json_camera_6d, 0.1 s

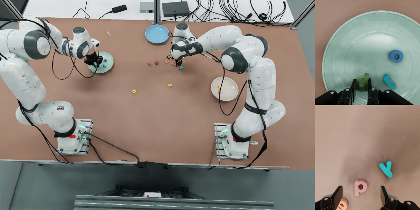R 134 -329 1395, -2 38 93, 39 85 -34, 70. L -463 -299 1380, -1 38 93, 98 -18 9, 23. Camera 1198, 1 -38 -93
{"right": {"position": [0.134, -0.329, 1.395], "rotation": [0.920, -0.355, 0.169, 0.392, 0.855, -0.340], "gripper": 0.070}, "left": {"position": [-0.463, -0.299, 1.380], "rotation": [-0.201, -0.908, 0.369, 0.980, -0.182, 0.086], "gripper": 0.023}}

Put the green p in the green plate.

{"right": {"position": [0.129, -0.321, 1.413], "rotation": [0.919, -0.360, 0.160, 0.394, 0.850, -0.351], "gripper": 0.070}, "left": {"position": [-0.462, -0.301, 1.383], "rotation": [-0.201, -0.907, 0.370, 0.980, -0.182, 0.085], "gripper": 0.000}}
